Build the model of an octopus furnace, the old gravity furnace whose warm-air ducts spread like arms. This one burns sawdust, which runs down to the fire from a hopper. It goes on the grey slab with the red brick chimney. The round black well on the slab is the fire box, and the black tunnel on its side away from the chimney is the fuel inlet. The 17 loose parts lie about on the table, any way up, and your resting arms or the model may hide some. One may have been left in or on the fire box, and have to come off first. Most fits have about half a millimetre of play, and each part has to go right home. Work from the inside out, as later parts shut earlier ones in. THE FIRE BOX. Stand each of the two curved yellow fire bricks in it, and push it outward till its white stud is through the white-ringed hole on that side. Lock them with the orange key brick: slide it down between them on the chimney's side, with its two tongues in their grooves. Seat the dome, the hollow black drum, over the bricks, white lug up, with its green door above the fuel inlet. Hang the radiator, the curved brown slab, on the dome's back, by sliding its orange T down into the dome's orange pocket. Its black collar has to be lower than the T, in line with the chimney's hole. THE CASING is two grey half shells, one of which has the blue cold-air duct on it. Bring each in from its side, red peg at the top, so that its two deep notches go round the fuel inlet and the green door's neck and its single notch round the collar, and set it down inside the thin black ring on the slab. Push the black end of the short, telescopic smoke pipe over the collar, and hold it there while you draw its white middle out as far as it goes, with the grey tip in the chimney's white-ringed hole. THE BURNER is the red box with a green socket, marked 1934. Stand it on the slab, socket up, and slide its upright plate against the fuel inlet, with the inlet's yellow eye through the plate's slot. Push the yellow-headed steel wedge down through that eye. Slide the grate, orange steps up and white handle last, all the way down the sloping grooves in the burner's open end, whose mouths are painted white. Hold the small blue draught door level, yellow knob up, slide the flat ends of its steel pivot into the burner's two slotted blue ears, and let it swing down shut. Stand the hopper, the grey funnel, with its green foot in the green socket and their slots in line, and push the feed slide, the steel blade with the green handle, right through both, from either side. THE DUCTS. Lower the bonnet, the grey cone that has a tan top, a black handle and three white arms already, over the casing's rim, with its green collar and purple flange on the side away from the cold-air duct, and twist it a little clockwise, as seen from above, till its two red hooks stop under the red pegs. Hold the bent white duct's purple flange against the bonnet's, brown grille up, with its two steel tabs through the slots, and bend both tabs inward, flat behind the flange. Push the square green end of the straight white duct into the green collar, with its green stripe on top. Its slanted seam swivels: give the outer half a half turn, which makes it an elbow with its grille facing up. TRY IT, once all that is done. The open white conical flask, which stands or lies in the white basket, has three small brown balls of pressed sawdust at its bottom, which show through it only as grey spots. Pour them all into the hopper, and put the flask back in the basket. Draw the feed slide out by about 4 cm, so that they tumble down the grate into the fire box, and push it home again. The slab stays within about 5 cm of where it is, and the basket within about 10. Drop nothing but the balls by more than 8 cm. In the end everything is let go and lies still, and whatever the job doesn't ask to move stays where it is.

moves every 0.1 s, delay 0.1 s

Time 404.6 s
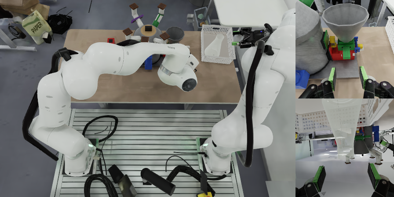C564 R628708455409536523475499403080e620638356 L543715425497551586600499504047e437636342

hold
hold
hold
